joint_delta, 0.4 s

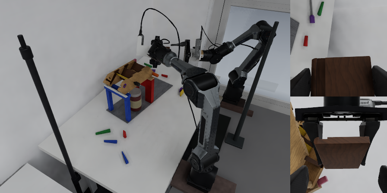R joints 28 72 -27 -13 -50 -52, 310 -91 297, 79 60 14, 18 -45 87, 74. L joints -31 101 -93 -50 40 -30, 384 -53 300, 38 -79 -48, 17 -45 88, 63. Camera -27 787 775, 38 -68 -63, -87 -49 0

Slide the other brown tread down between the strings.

R494502488518528497514 L527511465502522529459
